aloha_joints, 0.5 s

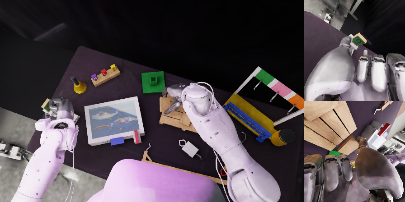R joints 71 -14 19 63 -108 39 -5, 503 51 89, -28 17 -94, -93 -28 22, 69, tips -61 -55 199, -59 -139 199, -27 -77 97, -7 -80 91, 11 -88 81. L joints -18 -37 104 117 126 25 28, 343 514 130, 17 92 -35, 98 -19 -1, 61, tips -56 60 196, -55 131 197, -27 77 97, -6 80 92, 12 87 83. Camera 179 28 1032, 32 10 -94, 28 -96 0
[-0.322, -0.644, 1.810, 2.039, 2.207, 0.442, 0.490, 0.63, -0.056, 0.060, 0.196, -0.055, 0.131, 0.197, -0.027, 0.077, 0.097, -0.006, 0.080, 0.092, 0.012, 0.087, 0.083, 1.233, -0.249, 0.325, 1.096, -1.892, 0.685, -0.093, 0.74, -0.061, -0.055, 0.199, -0.059, -0.139, 0.199, -0.027, -0.077, 0.097, -0.007, -0.080, 0.091, 0.011, -0.088, 0.081]

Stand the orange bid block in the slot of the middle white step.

[-0.322, -0.644, 1.810, 2.039, 2.207, 0.442, 0.490, 0.66, -0.056, 0.060, 0.196, -0.055, 0.131, 0.197, -0.027, 0.077, 0.097, -0.006, 0.080, 0.092, 0.012, 0.087, 0.083, 1.338, -0.126, 0.321, 0.792, -1.591, 0.735, 0.297, 0.27, -0.061, -0.055, 0.199, -0.059, -0.139, 0.199, -0.027, -0.077, 0.097, -0.007, -0.080, 0.091, 0.011, -0.088, 0.081]
